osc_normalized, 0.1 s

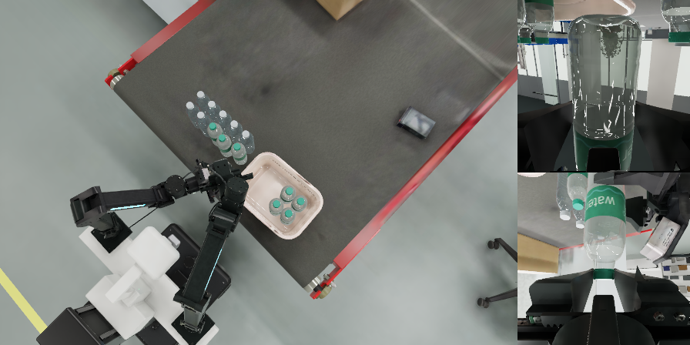R 458 41 388, 42 74 -52, -87 50 0, 28. L 457 47 266, 91 -41 -7, 41 91 0, 57. Camera 345 -237 1488, 16 16 -97, 71 -71 0

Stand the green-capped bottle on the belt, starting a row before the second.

[0.000, 0.000, 0.000, 0.000, 0.000, 0.000, 1.00, 0.000, 0.000, 0.000, 0.000, 0.000, 0.000, 0.60]
